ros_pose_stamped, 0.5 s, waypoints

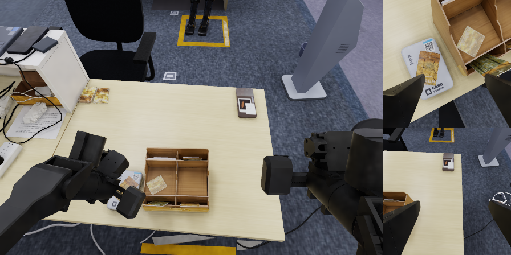R 355 -250 304, 76 -1 -65, 0 -100 1, 86. L 352 142 121, 27 -27 -92, -49 -87 11, 76. Camera 156 -41 696, 57 1 -82, 2 -100 0
right_pose: {position: {x: 0.3547, y: -0.2501, z: 0.3038}, orientation: {x: 0.908, y: -0.001, z: 0.419, w: 0.003}}
right_gripper: {position: 0.0857}
left_pose: {position: {x: 0.3515, y: 0.1420, z: 0.1215}, orientation: {x: 0.951, y: -0.240, z: 0.168, w: 0.098}}
left_gripper: {position: 0.0764}

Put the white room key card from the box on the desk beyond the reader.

left_pose: {position: {x: 0.3079, y: 0.0629, z: 0.1188}, orientation: {x: 0.999, y: -0.025, z: 0.023, w: 0.027}}
left_gripper: {position: 0.0760}
